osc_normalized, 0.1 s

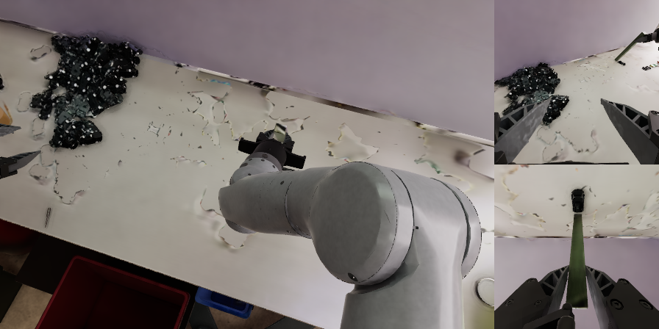R 565 -1 168, 87 -1 -49, 1 100 0, 24. L 360 515 197, 75 -37 -55, -45 -89 -1, 83. Camera 156 -51 848, 41 13 -90, 30 -95 0

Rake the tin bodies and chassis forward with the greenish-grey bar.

[-0.064, -0.001, 0.006, 0.005, 0.022, -0.002, 1.00, 0.000, 0.000, 0.000, 0.000, 0.000, 0.000, -1.00]
